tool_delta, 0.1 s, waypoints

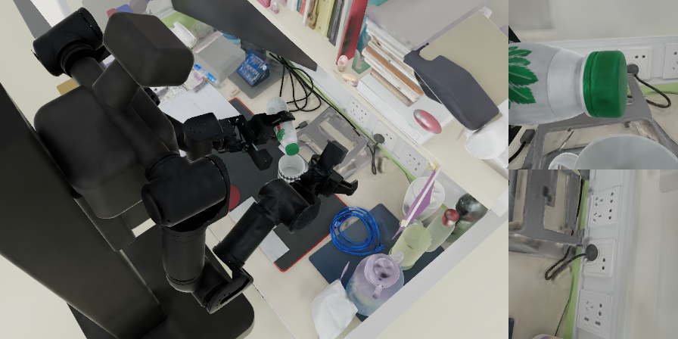R 232 1178 662, 57 57 60, 72 0 -69, 107. L 88 1197 834, 84 35 42, -31 94 -16, 61. Camera 1341, -1 87 49, 100 1 0

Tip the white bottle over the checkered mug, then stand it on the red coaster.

L502503488495507482459
